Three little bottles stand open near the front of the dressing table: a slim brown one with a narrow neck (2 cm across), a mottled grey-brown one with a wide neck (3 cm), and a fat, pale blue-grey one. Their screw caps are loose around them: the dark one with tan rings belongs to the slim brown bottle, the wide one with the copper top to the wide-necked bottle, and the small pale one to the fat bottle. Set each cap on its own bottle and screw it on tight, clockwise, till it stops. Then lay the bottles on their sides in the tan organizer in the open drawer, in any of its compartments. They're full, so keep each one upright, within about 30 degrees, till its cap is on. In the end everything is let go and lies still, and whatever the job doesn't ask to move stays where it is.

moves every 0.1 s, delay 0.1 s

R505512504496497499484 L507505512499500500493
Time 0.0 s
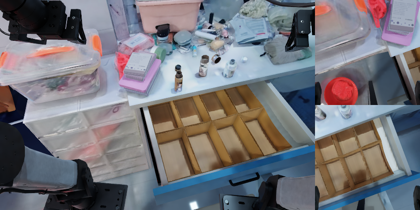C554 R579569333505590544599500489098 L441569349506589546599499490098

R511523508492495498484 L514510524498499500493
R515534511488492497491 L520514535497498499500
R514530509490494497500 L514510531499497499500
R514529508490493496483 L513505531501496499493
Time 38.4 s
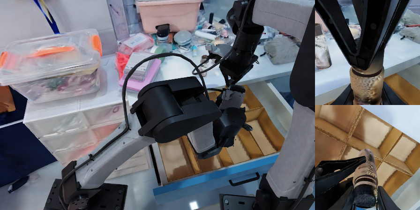C554 R554620356500600502577498563024 L554631357528503596596499472026

R503502506502562501490 L502489501502500496490
R503501506502562501490 L502490501502500496490
R503501506502563501490 L502491501502500497490
R503501506502563501490 L502491501502500497490
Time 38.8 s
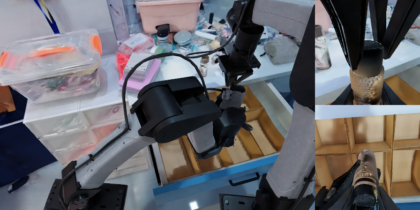C554 R554620356501600502599499511024 L554630357528503596596498472026

R503501506502563501490 L502490501501499496490
R503501506502562501490 L502490501501499496490
R503501506502563502490 L502491501502499496490
R502501506502563502490 L502490501502500496490
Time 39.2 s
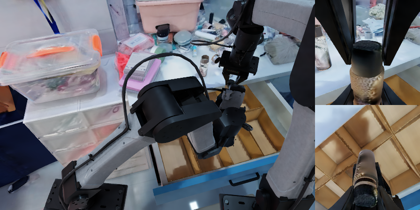C554 R554620356501600502589500455024 L554630357528503596596499472026

R502501506502564502490 L502490501502500496490
R502501506502564502490 L502490501501499496490
R500500500500500500490 L500500500500500500490
R500500500500500500490 L500500500500500500490
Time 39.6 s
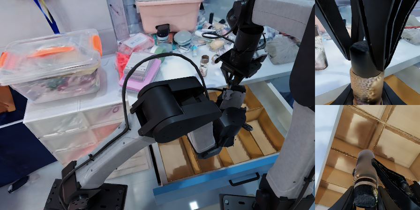C554 R555620356503600501561499420024 L555630357530503595595498470026

R500500500500496500490
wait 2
R501501500 L501497500501500499490
R501503500 L501494500501500497490
R501504500 L501491500502500496490
R501504500500509500490 L501492500502500496490
R501504500500517500490 L501492500502500496490
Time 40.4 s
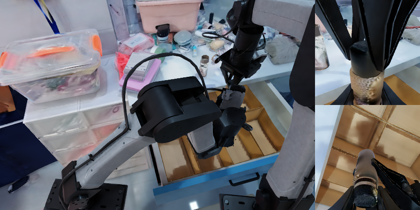C554 R555620356502600501561500421024 L555630357529503596596498471026

R501504500500529500490 L501491500502500496490
R501503500501539501490 L501491500502500496490
R500500500500500500490 L500500500500500500490
R500500500500500500490 L500500500500500500490
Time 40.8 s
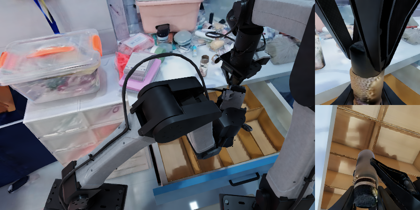C554 R555620355504600501551498414024 L556630357532503595595497468026

R500500500500497500490
hold
hold
R501500500500499500517
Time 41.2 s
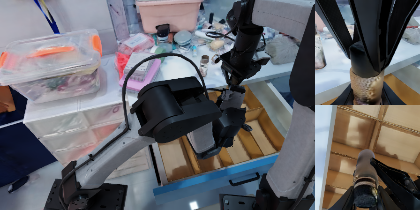C554 R555620355503600501551499414024 L555630357532503595595497469026

R501500500500499500517
R500500500500499500513
L500503500
R502499500 L500506500
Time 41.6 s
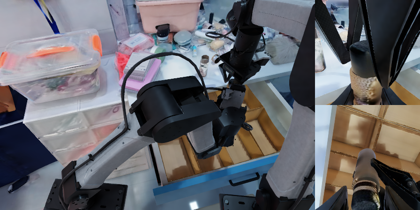C554 R555621355502600500551499414039 L556629357532502595595495468026

R502499500 L500506500
R502484500 L500506500
R502469499 L500506500
R503458499 L500506500
R515458496502500498500 L501508496493499503490
R528465488503501498500 L502511492488497503490
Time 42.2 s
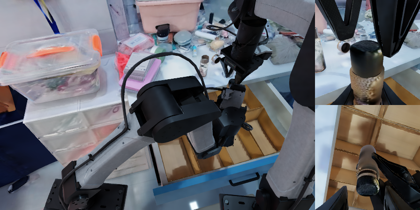C554 R555614356502600501551500414039 L556629357532502595595495468026

R534471484503501498500 L503510490485496502490
R542470483505502497506 L503509488483495501490
R544471483507501497506 L501512488481494501490
R542476483506500497500 L498515489481493502490
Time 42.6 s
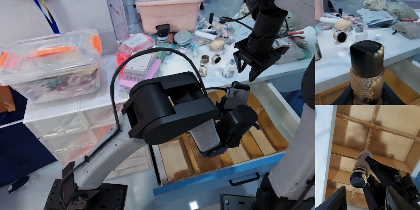C554 R564608353502600502549501413043 L558630354531515594595492470026

R544478484506500496500 L496518489481493503490
R544478485507499496500 L495519488481492504490
R542479485507499496500 L494518488481493504490
R543478485507499496506 L495517487481493504490
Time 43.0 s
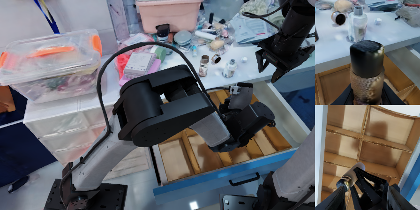C554 R576604347503600505547503412045 L560632351527531591596488476026

R543477486508499496506 L495515485480493504490
R540478487508498496500 L495514485481493504490
R527481491506480494500 L494515482478493504490
R514485497503460492500 L493517480476493505490
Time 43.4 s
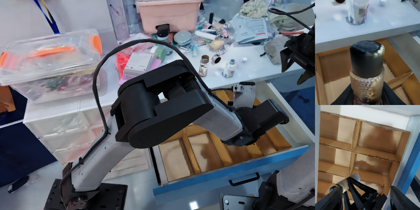C554 R589600343505599509546506412050 L561635347522547585597485483026

R505488500501445491500 L493517479474492505490
R503489501500439490500 L492519477473492506490
R503489501500436489500 L490525476471491507490
R504489501500435489500 L487532474470492510490
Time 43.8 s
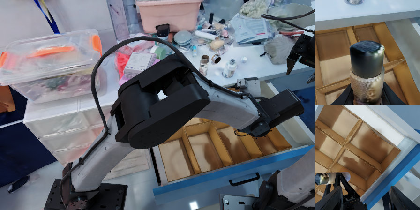C554 R591600342505599510582502443050 L565634343521565573597479491026

R504489501500434489500 L485540474470492511490
R504489501500433489500 L482545472469492513490
R504489501500433489500 L480544473469492514490
R504489501500433489500 L481540475469491513490
